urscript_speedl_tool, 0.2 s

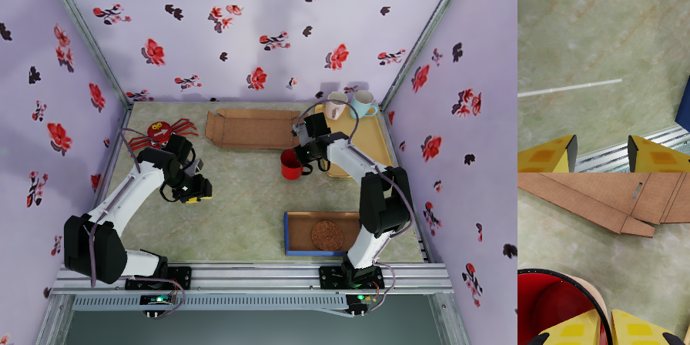R 166 848 582, -20 87 45, 91 -1 42, 7. L -165 811 392, 41 91 2, 91 -41 5, 34. Camera 949, 1 86 51, 100 -1 0

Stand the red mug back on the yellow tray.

speedl(in_tool([-0.013, 0.121, -0.012, -0.06, 0.03, 0.09]), a=5) # right
rq_move(255) # right
speedl(in_tool([0.050, 0.014, 0.013, 0.18, 0.07, 0.35]), a=5) # left
rq_move(161) # left
